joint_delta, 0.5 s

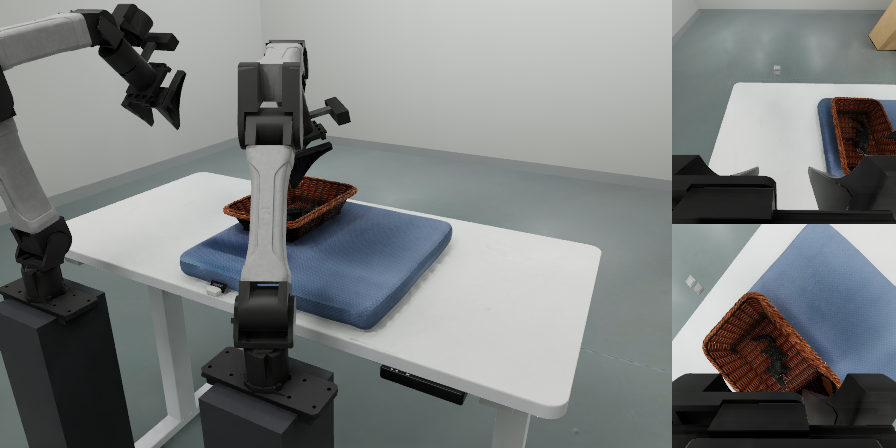R joints 27 123 128 -83 12 72, 389 -41 168, 27 -9 -96, -70 -70 -14, 55. L joints 1 78 87 -54 1 0, 336 254 263, 70 0 -71, 1 -100 0, 74. Camera -495 -631 506, 81 44 -39, 48 -88 0

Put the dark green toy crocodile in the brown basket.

R498480494507499500501
